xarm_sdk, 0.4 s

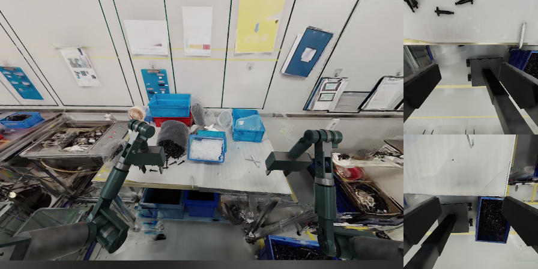R 510 -365 177, 19 0 -98, -5 -100 -1, 80. L 526 250 178, 1 0 -100, -5 -100 0, 80. Base. Camera 105 -2 755, 77 1 -63, 0 -100 -1
right.set_servo_cartesian([509.7, -364.7, 177.4, -179.6, -10.7, -3.1])
right.set_gripper_position(849)
left.set_servo_cartesian([525.9, 250.5, 178.2, -180.0, -0.7, -2.8])
left.set_gripper_position(850)
base.move(0.0, 0.0, 0.0)

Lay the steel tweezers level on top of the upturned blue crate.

left.set_servo_cartesian([526.1, 250.5, 178.4, -180.0, -0.7, -2.8])
base.move(19.2, -3.3, 0.4)
